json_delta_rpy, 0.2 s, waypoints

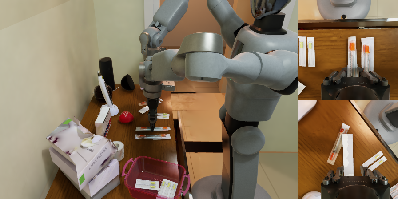R 436 -135 86, 1 9 -100, -74 67 5, 43. L 424 60 19, 0 -1 -100, 3 100 -1, 24. Camera 429 884 665, 1 -86 -51, -100 -1 0

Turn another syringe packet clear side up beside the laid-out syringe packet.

{"right": {"position": {"x": 2.2, "y": -5.4, "z": -9.8}, "rotation": {"roll": -6.2, "pitch": 1.1, "yaw": 2.2}, "grip": 0.43}, "left": {"position": {"x": 0.1, "y": 0.3, "z": -5.6}, "rotation": {"roll": 0.3, "pitch": -0.3, "yaw": 0.0}, "grip": 0.00}}
